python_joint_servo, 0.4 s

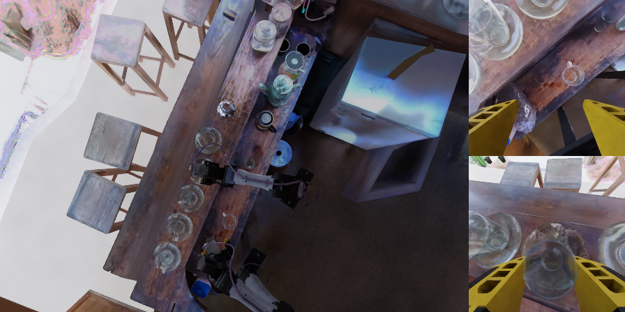R joints 21 110 75 -18 -5 1, 450 -56 219, 52 29 -80, 39 -92 -8, 56. L joints 1 56 39 -52 13 28, 208 207 241, 35 -22 -91, -51 -86 1, 94. Camera 321 -142 1590, 3 -5 -100, -85 -52 0
right.servo_j([0.361, 1.920, 1.303, -0.319, -0.090, 0.014])
right.gripper.move(0.056)
left.servo_j([0.013, 0.983, 0.688, -0.914, 0.220, 0.497])
left.gripper.move(0.094)

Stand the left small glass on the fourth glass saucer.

right.servo_j([0.344, 1.959, 1.268, -0.206, -0.137, -0.005])
right.gripper.move(0.050)
